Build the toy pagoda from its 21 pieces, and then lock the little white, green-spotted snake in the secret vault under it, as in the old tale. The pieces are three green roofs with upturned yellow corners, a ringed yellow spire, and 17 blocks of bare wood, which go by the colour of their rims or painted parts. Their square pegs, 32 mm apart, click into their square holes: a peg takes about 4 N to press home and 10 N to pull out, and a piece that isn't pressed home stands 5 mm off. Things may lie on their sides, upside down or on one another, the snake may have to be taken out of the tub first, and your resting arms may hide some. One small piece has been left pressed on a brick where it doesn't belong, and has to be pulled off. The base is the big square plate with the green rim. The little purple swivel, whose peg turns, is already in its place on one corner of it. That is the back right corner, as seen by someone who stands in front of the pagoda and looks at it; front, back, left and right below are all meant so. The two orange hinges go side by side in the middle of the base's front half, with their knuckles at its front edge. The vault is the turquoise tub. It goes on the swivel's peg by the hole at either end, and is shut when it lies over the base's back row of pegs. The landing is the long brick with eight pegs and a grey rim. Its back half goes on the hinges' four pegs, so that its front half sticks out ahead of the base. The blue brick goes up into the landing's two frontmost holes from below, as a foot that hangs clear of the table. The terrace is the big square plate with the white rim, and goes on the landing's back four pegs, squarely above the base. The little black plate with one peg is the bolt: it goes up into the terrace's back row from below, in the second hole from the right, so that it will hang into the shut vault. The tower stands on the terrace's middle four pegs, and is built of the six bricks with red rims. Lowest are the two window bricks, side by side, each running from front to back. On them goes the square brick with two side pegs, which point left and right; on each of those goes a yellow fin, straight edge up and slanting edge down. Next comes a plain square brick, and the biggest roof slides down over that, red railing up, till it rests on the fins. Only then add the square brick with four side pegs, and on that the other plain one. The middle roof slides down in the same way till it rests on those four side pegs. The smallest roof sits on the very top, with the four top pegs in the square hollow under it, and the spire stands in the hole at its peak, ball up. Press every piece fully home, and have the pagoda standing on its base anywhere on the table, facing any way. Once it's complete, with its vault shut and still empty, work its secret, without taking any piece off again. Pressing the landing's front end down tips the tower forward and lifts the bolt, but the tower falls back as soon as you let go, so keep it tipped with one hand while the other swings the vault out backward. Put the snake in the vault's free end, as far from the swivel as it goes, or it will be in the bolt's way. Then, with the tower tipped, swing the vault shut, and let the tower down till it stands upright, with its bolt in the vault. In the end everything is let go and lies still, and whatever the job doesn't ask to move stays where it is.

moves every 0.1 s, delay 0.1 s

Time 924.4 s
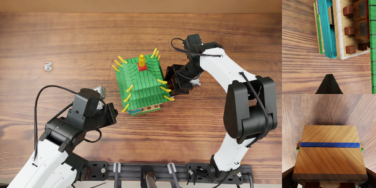C569 R523695328452587491523502403063 L478676301546580539582445516000

R500502500499500500460
R500502500
R500502500
R500502500
R500502500
R500502500
hold
R500502500
hold
R501503499499500501490
R502504499498500502490
R503506498497500504490
R503508498497500505490
R503511497496499506490
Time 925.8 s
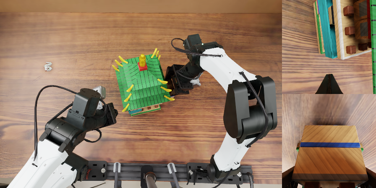C569 R523695328451587490524502403063 L478676301546580539582445516000

R504513496495500506490
R504512496496500505490
R503512495496500505490
R504513496495500505490
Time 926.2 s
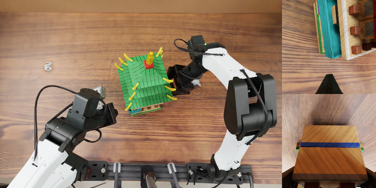C569 R524696328445583489524503403063 L478676301546580539582445516000

R504513495495500505490
R504513495495500506490
R504513496496500505490
R504512496496500504490
